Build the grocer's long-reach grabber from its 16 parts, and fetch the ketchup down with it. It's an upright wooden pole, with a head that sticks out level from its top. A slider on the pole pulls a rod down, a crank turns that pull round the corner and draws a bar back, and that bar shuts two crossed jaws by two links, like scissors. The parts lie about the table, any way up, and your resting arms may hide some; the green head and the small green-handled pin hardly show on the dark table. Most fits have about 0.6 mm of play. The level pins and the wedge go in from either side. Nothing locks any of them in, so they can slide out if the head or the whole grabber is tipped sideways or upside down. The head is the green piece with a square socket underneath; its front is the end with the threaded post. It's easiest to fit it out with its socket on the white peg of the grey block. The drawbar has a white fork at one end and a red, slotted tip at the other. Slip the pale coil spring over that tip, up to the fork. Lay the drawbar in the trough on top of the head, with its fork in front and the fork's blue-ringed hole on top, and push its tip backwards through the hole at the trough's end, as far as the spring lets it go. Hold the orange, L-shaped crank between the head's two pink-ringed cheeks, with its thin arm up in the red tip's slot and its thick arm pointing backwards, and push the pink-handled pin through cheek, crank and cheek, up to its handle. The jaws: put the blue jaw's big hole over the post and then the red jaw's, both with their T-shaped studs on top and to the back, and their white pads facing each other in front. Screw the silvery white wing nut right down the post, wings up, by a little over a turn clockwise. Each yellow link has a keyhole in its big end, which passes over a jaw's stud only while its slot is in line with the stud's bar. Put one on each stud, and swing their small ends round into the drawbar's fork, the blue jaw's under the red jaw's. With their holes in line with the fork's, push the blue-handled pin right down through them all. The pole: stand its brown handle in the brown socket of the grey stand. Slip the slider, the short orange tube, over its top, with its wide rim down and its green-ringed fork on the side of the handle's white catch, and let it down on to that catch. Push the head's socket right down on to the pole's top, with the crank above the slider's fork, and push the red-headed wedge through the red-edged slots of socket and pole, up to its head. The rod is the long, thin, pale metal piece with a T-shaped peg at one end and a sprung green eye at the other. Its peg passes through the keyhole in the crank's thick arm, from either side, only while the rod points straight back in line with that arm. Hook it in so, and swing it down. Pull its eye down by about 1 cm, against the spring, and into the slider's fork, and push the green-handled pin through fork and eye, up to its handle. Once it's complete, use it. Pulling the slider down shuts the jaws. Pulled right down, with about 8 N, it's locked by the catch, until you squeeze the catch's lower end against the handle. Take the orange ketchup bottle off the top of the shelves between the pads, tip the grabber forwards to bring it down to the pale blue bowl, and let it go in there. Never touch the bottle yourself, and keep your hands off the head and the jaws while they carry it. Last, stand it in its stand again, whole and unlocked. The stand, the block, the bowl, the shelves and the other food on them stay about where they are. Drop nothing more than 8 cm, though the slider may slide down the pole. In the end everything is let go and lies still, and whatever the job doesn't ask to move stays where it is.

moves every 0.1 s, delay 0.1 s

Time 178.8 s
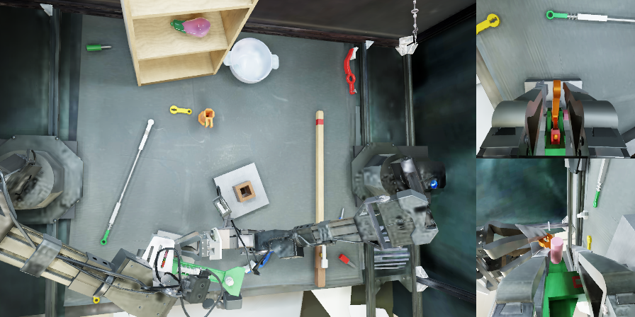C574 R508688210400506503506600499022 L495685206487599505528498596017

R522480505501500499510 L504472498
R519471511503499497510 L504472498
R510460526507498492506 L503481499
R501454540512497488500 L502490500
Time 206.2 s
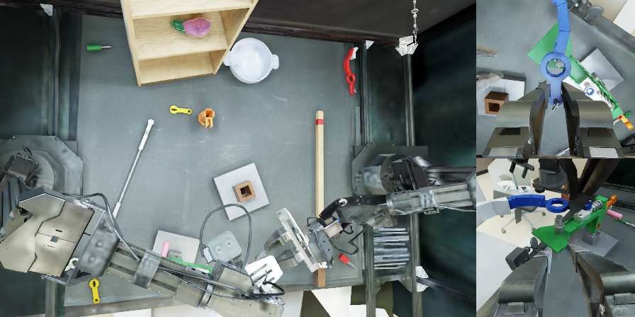C574 R558673202416519449448497585019 L541671198499600501413500450011

R499500502 L498501499
R499500503 L498501499
R499500502 L498501499
L498501499
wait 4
L499502500
L497505500
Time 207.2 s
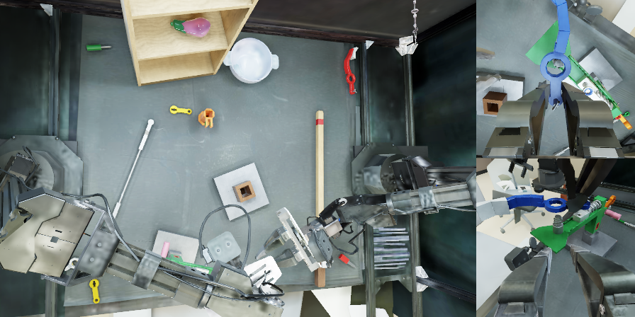C574 R558673202416519449448497585019 L540671198499600501413499450011

L496507500
L496506500501500499490
L498503500
L500499500
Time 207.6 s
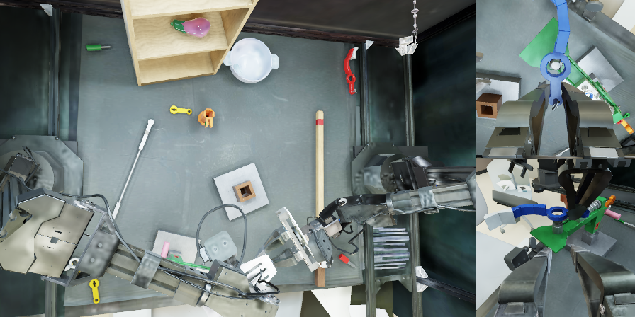C574 R558673202416519449448497585019 L539675198497600502413498450011

L500496500
L501494500
L501494500
L501494500
L501494500
L501494500
L501494500
L500494500
L500495501
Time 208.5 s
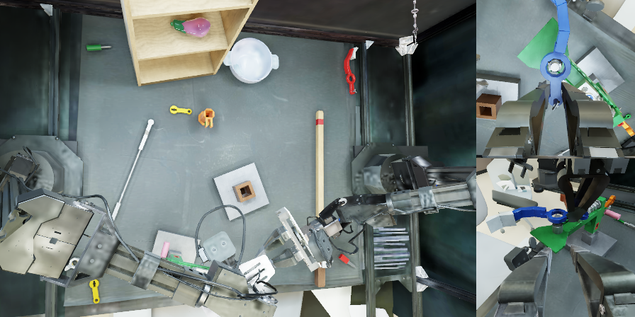C574 R558673202416519449448497585019 L539676198497600503413499450011

L500496501
L500498501
L500498500
L500498500
L500498501
L500498501
L500498500
L500498501
L500498500
L500498500
L500498501
L500498501
L500498500
L500498500
L500498501
L500498501
L500498500
L500498501
L500498500
L500498501
L500498500
L500498500
hold
L500498500
L500498500
L500498500
L500498501
hold
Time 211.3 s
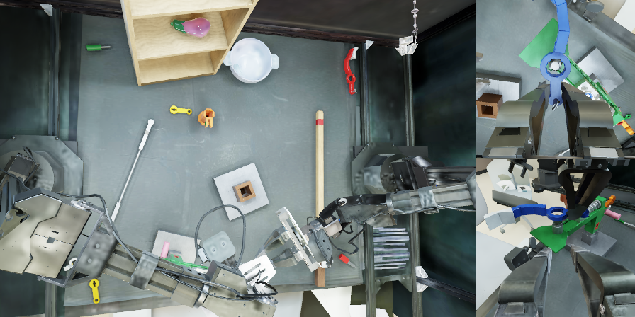C574 R558673202416519449448497585019 L539675198498600502413500450011

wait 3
L500502500
L500504501
L500507500
L500510500
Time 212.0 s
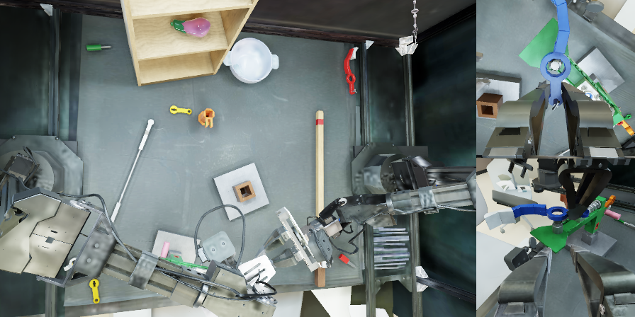C574 R558673202416519449448497585019 L539675198499600502413500450011

L500511500
L500512500
L500511500
L500512500
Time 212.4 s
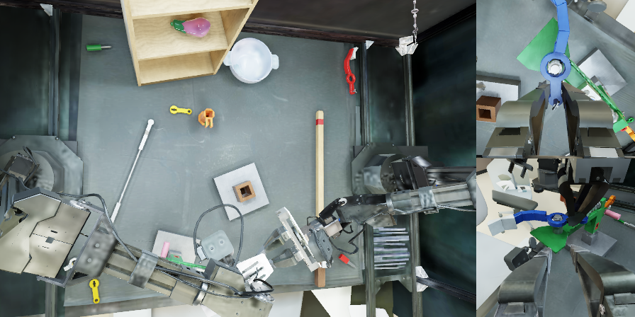C574 R558673202416519449448497585019 L539678198499600502413500450011

L500512500
L500513500
L499512500
L499512500500501501490
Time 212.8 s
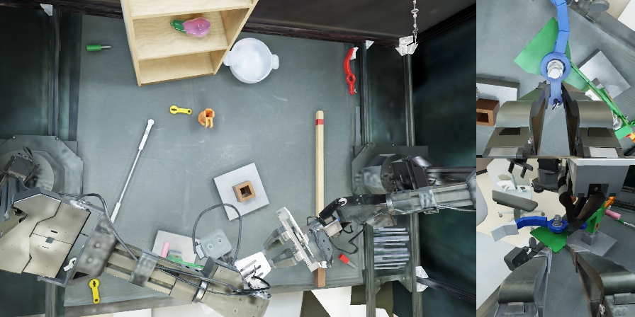C574 R558673202416519449448497585019 L539681198499600502413500450011

L500509500
L500506499
L500505500
L500505500
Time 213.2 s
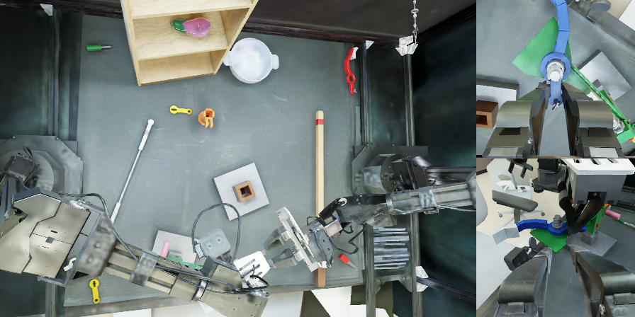C574 R558673202416519449448497585019 L539682198500600502413501450011

L500505500
L500505500
L500505500
L500505501
L500505500
L500503500
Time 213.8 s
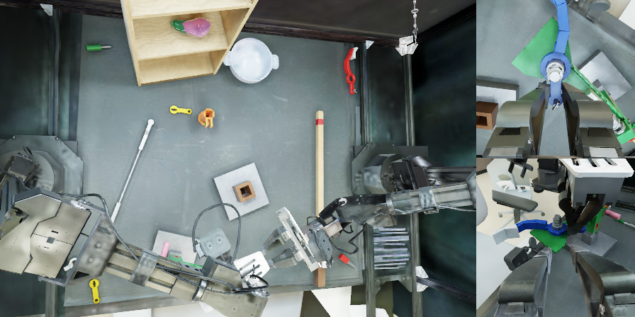C574 R558673202416519449448497585019 L539683198499600502413500451011

L499503500
L499503500
L500503500
L500503501
L500503500
L500504500
L500503500
L500503500
L500503500
L500503500
L500503500
L500503500500500501514
L499502500500500501510
L499502500500500500507
L498502498
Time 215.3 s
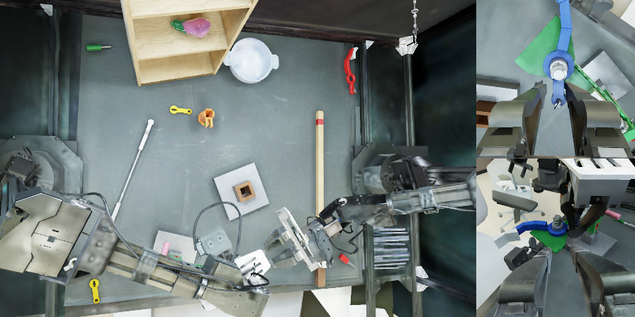C574 R558673202416519449448497585019 L539683198499600502413500450020

L498502498
L497502498
L497502498
L497502498
L497502498
L497502498
L498503499
L497502498
L497502498
L497502498
L497502498
L497502498
L497503498
L497502498
L497502498
L497502498
L497502498
R495495511504498504513 L497498498
R489490522509497508513 L498494498
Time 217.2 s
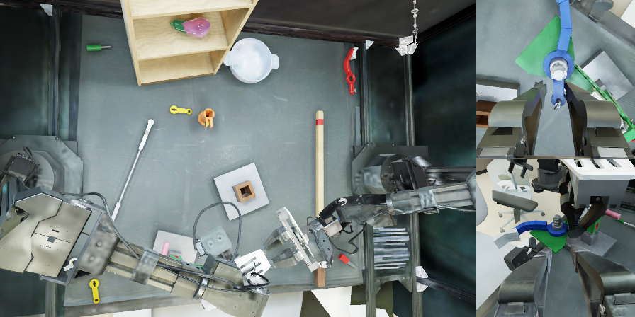C574 R558673202416519449447496585022 L539683198499600502413500450020

R482484544518496513507 L498483498
R478478557524494517500 L498472497
R482480569528493517500 L492459501498505497500
R488483572530492516500 L484450505497509494500
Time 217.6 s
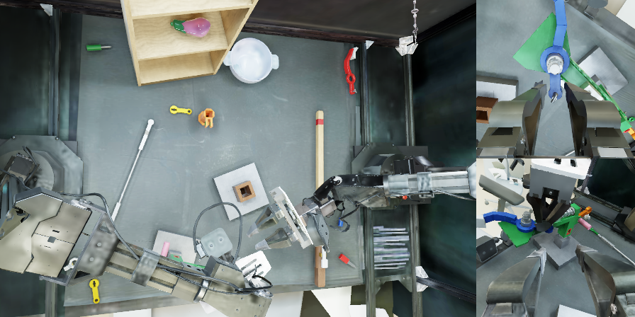C574 R552670217417519448445470578032 L538679199497600503413498451020

R497490573531493512500 L469443513496516490500
R504496572532493509500 L455445520495521489500
R511502571530494504500 L446454525496523487500
R516506571529495501500 L443462528497524486500
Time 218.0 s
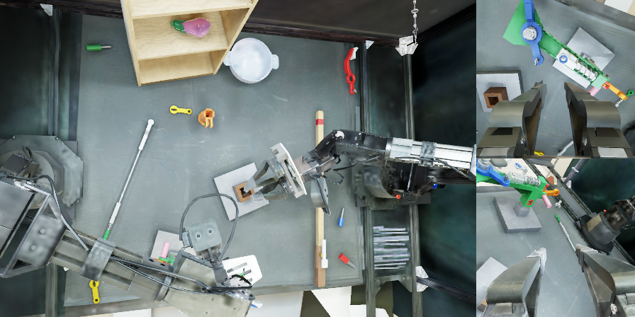C574 R551668244418527449445437555032 L527663203506600498405505471020

R522509570527496498500 L440473529498524486500
R526512568525497496500 L440481530498524486500
R530515566523498494500 L441493530499524486500
R533515565522499492500 L441501530500524486500
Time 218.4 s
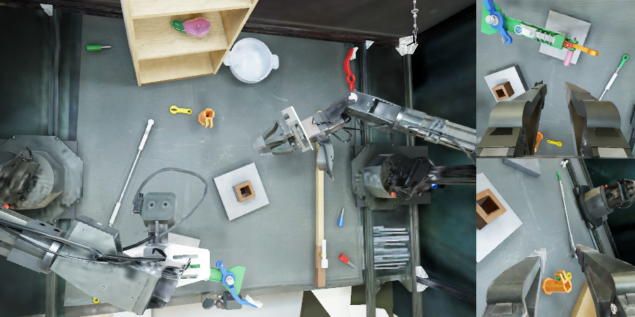C574 R557672266421543456442426533032 L508654212519598492402518497020

R537516563521499490500 L444511528502523486500
R541517561520500489500 L447518527502523486500
R545517559518500488500 L459520521503519488500
R547517557516501488500 L470519517502514490500
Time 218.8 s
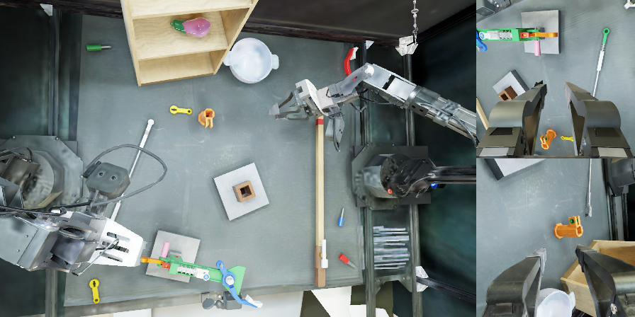C574 R572680290429564470431428511032 L485657223534593485412537529020

R550517554514501487500 L484513508502508495500
R553517552513502486500 L495507503502503498500
R556518549512502485500 L500504501
R559519546511502484500 L502503500
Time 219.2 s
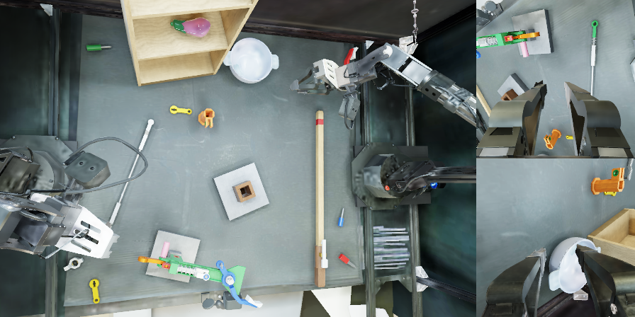C574 R590687309440578483420439500032 L479660226539591483417542537020

R562518543510502484500 L502503500
R564517541509502484500 L502503500
R567515537508502483500 L502502500
R569513534508502483500 L502502500
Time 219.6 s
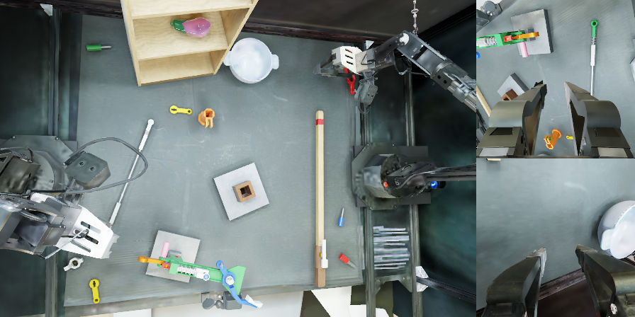C574 R612693324456590494410456496032 L479660226539591483418542538020

R570511530507502483500 L502503500
R571510528506502483500 L502502500
R559507522505502486500 L502502500
R547504517504501489500 L502502500
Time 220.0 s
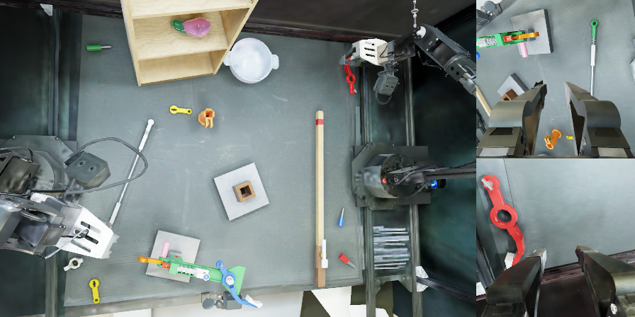C574 R633697333473596501404473495032 L479660226539591483418542538020

R526502510502500493500 L502502500
R512501506501500497500 L502502500
R503500503 L502501499
R501500503 L501501499
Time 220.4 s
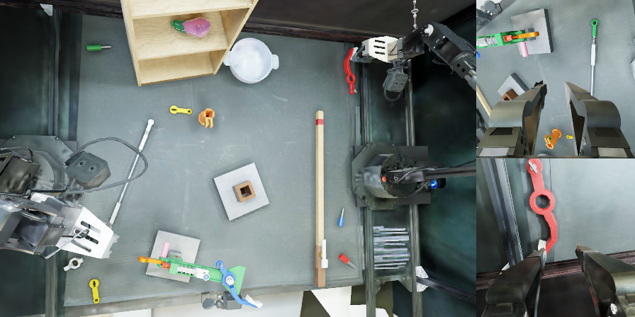C574 R644698336482598504402482496032 L479660226539591483418542538020

R502500503
R502499503
R502499503
R501499503
R501499503
R501499503
hold
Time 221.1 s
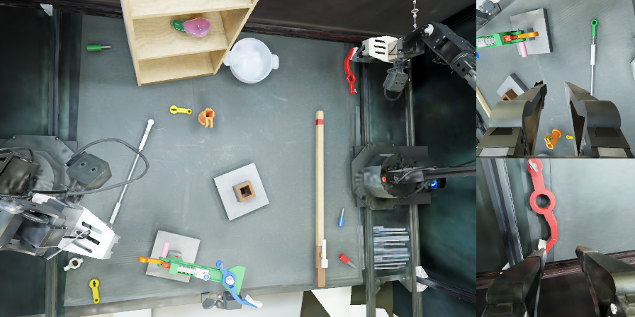C574 R644698337482598504402482496032 L479661226538591483417542538020

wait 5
R499508500
R499515501
R500523501500500501500
R499529499
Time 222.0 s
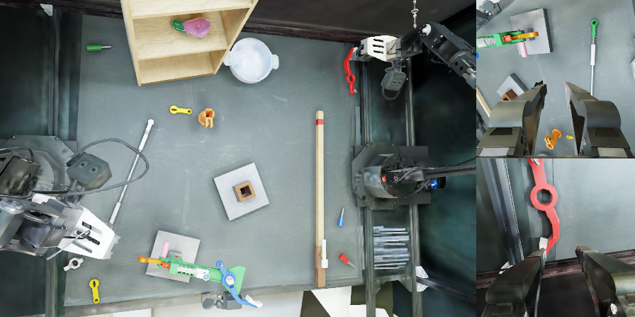C574 R644700338482598505402483495032 L479661226538591483417542538020

R499527497
R498523497
R497517496
R497514495
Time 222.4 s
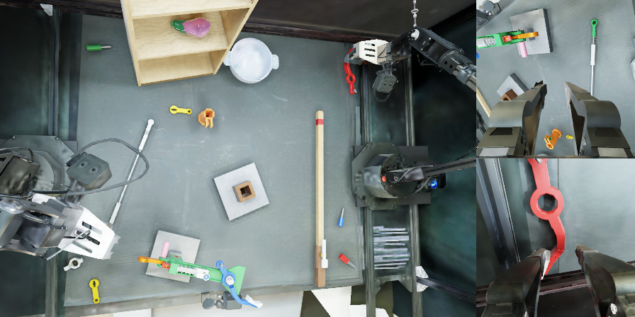C574 R644708339482598506402482496032 L479661226538591483417542538020

R497509495
R497505495
R497504494
R497503494
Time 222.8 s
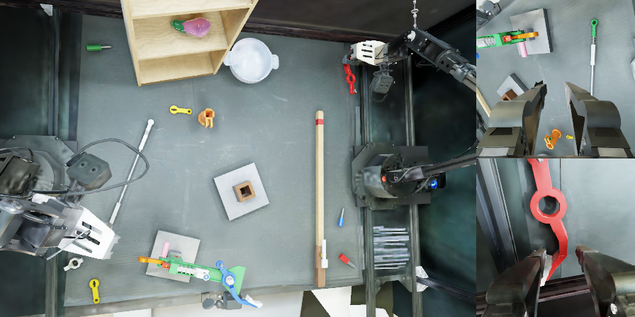C574 R644710340482598506402482496032 L479661226538591483417542538020

R497503494
R497503494
R497503494
R497503494
R497502494
R498501495
R498501497
R498500498
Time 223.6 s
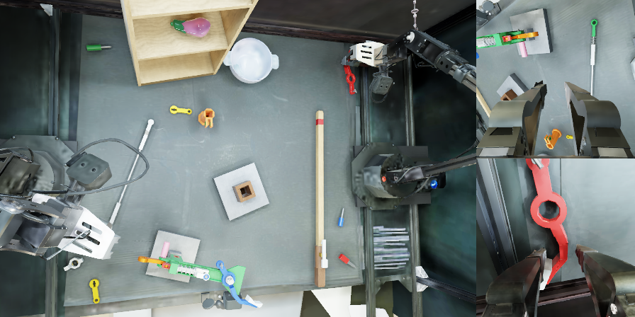C574 R644711339482598505402482496032 L479661226538591484417542538020

R498499499
R499500498
R499500498
R499500498
R499500499
R499500498
R499500498
hold
R499500498
hold
R499500499
R499500498500499500468
R498500498500499500468
R499500499500500500482
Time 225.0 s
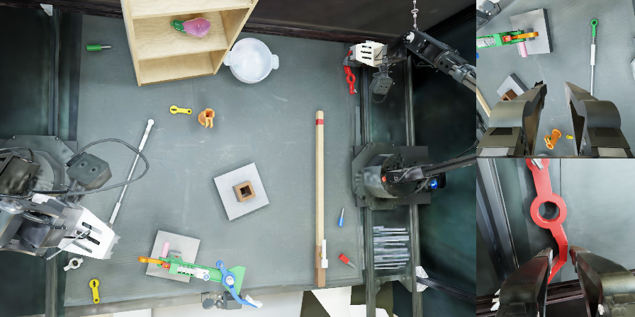C574 R644711339482598505402482496013 L479661226538591483417542538020

R499500499500500500492
R499500498500499500492
R499500498500499500492
R499500498
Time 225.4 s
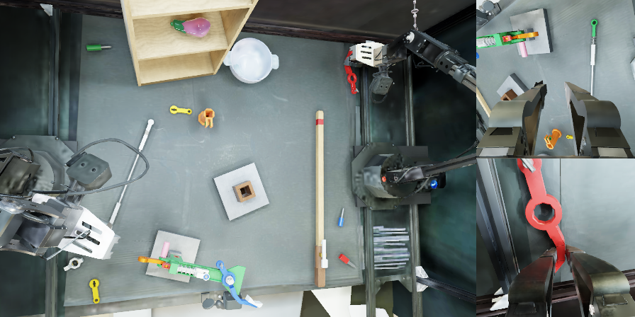C574 R644711339482598505402482495008 L479661226538591483417542538020

R499500498
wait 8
R500495500
R500491500
R498478502
